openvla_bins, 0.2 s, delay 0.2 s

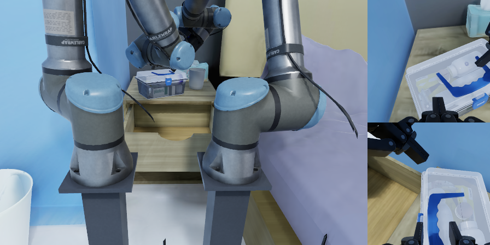R -54 -248 1162, -66 75 8, -52 -52 68, 34. L -127 -236 1082, -24 22 95, 97 10 22, 0. Camera 376, 4 -92 -40

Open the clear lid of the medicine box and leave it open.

128 130 129 128 128 128 100 128 128 128 128 128 128 0
